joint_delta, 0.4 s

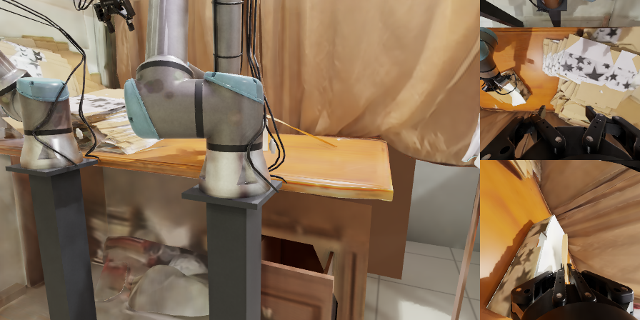R joints 117 -61 132 -217 -135 132, 509 -79 149, 84 -36 -40, 25 -40 88, 10. L joints 72 -126 112 -102 -83 -16, 371 338 420, 45 -1 -89, 0 100 -1, 88. Camera -584 -548 211, 89 39 -21, 40 -92 0

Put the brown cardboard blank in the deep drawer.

R498504498493499496490
